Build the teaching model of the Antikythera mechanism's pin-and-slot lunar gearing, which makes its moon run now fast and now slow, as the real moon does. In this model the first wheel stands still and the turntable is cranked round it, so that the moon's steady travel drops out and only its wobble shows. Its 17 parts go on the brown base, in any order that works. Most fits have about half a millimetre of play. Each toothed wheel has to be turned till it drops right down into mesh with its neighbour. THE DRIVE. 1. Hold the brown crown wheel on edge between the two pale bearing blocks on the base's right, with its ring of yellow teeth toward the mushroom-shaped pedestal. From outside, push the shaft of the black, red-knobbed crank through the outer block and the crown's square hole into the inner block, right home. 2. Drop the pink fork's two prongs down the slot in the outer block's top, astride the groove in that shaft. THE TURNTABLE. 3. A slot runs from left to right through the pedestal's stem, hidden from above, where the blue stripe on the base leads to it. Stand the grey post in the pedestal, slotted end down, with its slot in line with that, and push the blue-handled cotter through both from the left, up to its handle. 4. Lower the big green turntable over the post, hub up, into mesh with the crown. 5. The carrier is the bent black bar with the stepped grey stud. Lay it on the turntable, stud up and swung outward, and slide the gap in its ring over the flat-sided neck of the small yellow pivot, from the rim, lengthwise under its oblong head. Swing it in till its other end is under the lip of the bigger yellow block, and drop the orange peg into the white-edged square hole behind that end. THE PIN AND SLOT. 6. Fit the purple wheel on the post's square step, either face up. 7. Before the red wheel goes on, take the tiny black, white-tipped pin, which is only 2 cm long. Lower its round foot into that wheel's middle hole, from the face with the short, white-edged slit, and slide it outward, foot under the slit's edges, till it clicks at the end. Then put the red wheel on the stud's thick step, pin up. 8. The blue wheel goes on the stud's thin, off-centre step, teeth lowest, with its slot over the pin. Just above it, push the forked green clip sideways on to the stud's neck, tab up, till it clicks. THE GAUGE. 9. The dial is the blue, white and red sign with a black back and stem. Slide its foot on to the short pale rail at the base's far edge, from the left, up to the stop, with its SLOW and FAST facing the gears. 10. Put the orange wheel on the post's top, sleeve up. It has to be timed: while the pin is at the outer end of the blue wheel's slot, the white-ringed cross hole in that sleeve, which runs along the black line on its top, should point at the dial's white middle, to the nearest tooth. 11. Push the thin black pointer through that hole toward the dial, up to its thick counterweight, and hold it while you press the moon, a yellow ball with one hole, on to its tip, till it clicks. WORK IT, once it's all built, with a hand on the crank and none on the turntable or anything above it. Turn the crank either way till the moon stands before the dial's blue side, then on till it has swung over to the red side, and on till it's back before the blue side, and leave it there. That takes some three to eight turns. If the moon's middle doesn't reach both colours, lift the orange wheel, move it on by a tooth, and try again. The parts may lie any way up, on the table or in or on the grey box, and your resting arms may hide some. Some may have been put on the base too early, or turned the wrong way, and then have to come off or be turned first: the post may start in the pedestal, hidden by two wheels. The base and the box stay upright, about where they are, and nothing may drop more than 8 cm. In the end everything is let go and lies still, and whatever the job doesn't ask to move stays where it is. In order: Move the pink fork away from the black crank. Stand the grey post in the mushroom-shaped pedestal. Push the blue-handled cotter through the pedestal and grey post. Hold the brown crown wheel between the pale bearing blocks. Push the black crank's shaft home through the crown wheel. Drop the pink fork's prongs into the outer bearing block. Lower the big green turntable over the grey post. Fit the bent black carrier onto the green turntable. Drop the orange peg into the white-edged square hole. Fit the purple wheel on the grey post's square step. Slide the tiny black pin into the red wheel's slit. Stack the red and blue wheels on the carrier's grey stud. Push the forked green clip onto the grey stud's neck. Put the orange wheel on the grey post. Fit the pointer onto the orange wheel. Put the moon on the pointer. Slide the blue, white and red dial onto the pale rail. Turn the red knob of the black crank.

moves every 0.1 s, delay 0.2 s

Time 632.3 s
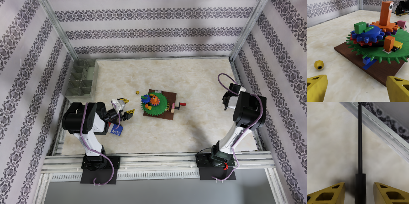C560 R626739389547572551575499433030 L465719366582518555555503417065

hold
hold
hold
hold
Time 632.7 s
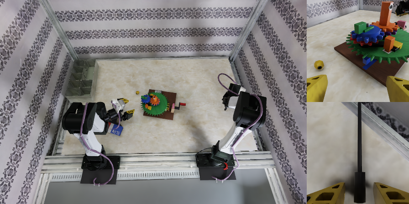C560 R626739389546573550575499433030 L465719366582518555555503417065

R500498501501500500484
R500498501501500500484
R500498501501500500490
R500498501
R500498501
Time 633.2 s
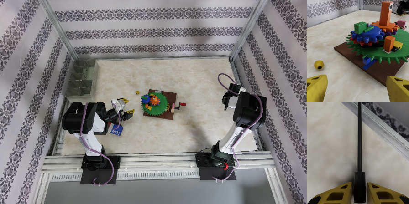C560 R626739389546573551575499433014 L465719366582518555555503417065

R500498501
R501498501
R501498501
hold
R501498501
R501498500
R501498501
R501498501
hold
R500498501
R500498501
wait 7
R500498500500500500488
R500498500500500500488
R500499500500500500490
